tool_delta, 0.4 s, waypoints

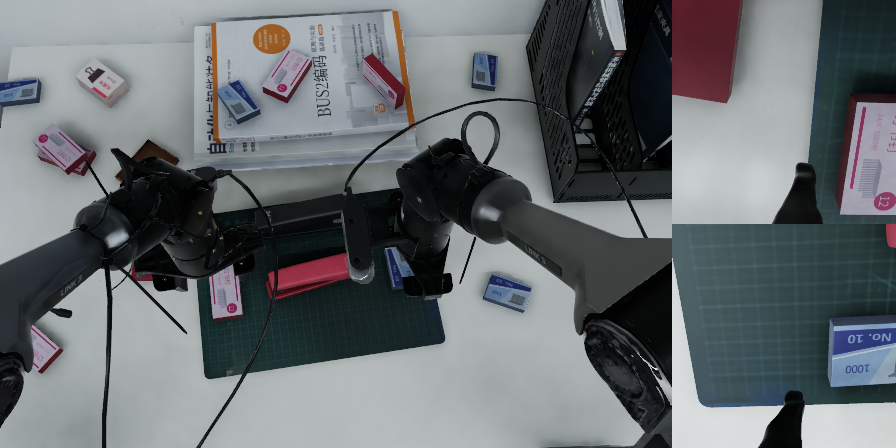R 100 797 285, 1 100 0, -12 0 99, 77. L -146 797 261, -1 100 1, 98 0 20, 62. Camera 854, 0 93 38, 100 0 0

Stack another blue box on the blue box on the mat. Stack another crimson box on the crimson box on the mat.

R435475481502500534485 L560453483504510475501
